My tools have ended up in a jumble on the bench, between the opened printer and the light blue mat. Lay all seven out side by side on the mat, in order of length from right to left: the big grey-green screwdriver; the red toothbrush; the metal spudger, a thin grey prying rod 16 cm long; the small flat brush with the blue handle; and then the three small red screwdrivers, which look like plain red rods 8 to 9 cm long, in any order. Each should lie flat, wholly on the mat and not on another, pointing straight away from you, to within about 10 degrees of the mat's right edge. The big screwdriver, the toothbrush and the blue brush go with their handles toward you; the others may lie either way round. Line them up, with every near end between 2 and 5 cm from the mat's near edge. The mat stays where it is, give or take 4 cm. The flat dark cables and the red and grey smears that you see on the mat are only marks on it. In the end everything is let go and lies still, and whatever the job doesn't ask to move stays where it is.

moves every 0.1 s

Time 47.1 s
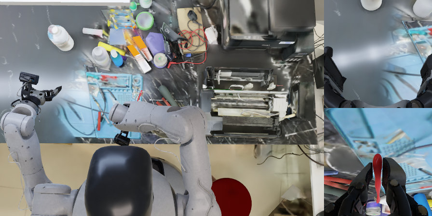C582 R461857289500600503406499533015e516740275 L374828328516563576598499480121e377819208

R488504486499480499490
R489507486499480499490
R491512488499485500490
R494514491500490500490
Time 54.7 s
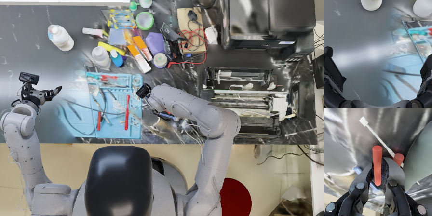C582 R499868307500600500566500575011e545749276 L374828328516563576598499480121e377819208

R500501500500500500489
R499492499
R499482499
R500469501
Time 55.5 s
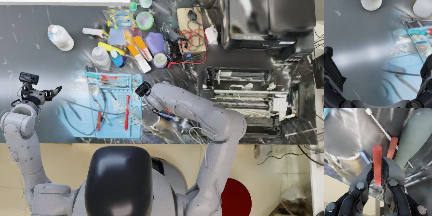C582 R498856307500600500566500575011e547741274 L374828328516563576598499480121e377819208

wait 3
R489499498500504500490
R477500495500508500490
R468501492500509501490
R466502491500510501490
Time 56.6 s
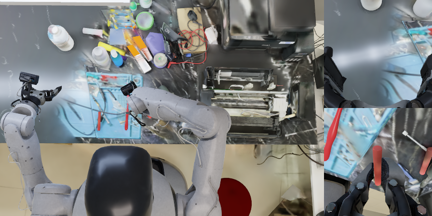C582 R477856302498600500585501552011e536747277 L374828328516563576598499480121e377819208

R464502491499510501490
R463501491500510501490
R464502491500510501490
R464502491499510501490
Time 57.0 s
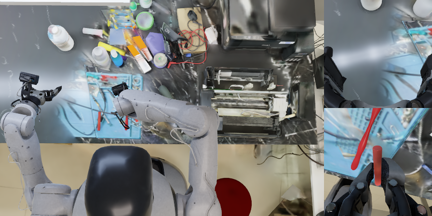C582 R463856299498600500593502537011e528752278 L374828328516563576598499480121e377819208

R464502491499511501490
R463501491500511502490
R464502490500510502490e473507497
R464502490499510501490e470504496
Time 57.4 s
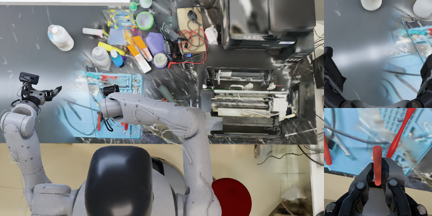C582 R449857295496600499598504520011e519757278 L374828328516563576598499480121e377819208

R467501493500510500490
R465501492500511501490
R465504490499510501490e465498490
R470505493501508500490
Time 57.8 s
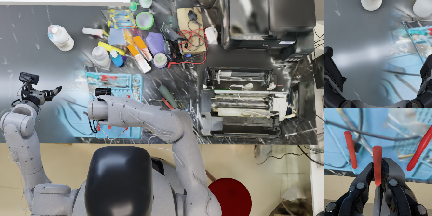C582 R436857292495600498600505504011e507759275 L374828328516563576598499480121e377819208

R480504498502505500490
R488510497500503500490
R493514498e485504494
R494514498500502500490e486503494
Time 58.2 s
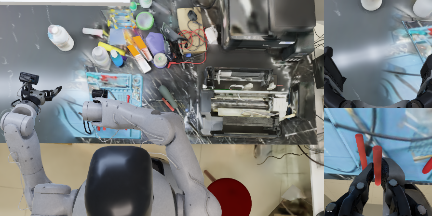C582 R431861291494600498600506499011e501760273 L374828328516563576598499480121e377819208

R496511501
R496509500
R497508499
R498507499
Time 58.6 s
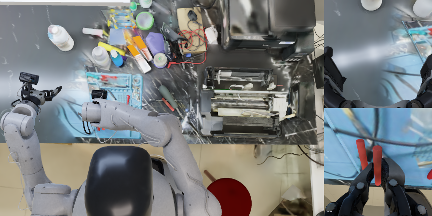C582 R430864291494600499600506498011e499762272 L374828328516563576598499480121e377819208

R499507499
R499508500e493500497
R499508500e493500497
R500504501501500499514
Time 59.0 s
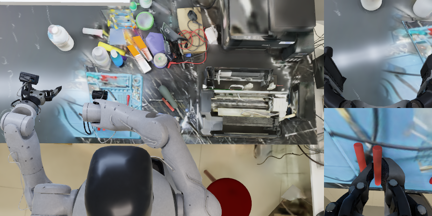C582 R430867291494600499600506498012e497762271 L374828328516563576598499480121e377819208

R499501500500500500507
hold
hold
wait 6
R504482500501498500500
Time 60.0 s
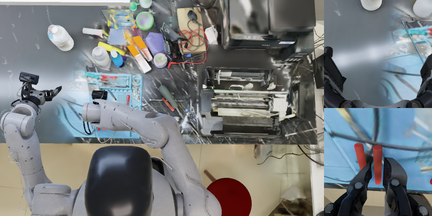C582 R430866290494600499600506499018e498761271 L374828328516563576598499480121e377819208

R508463501501496500500
R520468505501492499500
R530482507501488499500
R536493506501486499500
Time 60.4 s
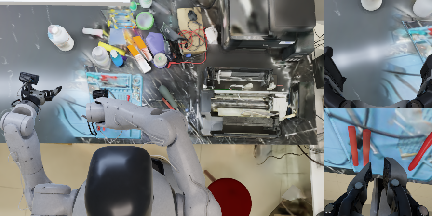C582 R438857291495600499599505514018e504750273 L374828328516563576598499480121e377819208

R537497507502485499500
R538499506501485499500
R537499505501486499500
R537499506501486499500
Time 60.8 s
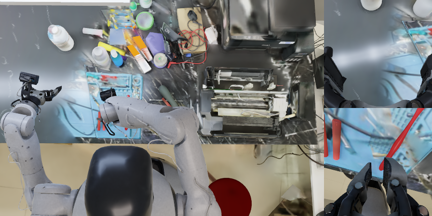C582 R452857292495600499593505537018e512743275 L374828328516563576598499480121e377819208

R537499504501486499500
R537499505501486498500e525490503
R537499504501485499500e526492502
R534499503500486500500
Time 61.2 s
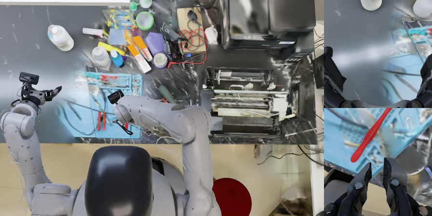C582 R466857293497600500582503557018e520738275 L374828328516563576598499480121e377819208

R536499504500486499500
R536498505501486499500
R537498504501486499500
R536499504500486499500
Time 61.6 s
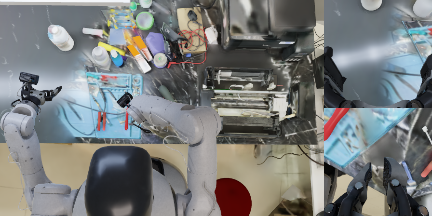C582 R480857294498600499566502575018e527733274 L374828328516563576598499480121e377819208

R535499505501486499500
R535501505501486499500
R533502503500487500500e519496498
R521501503500493500500e515499499
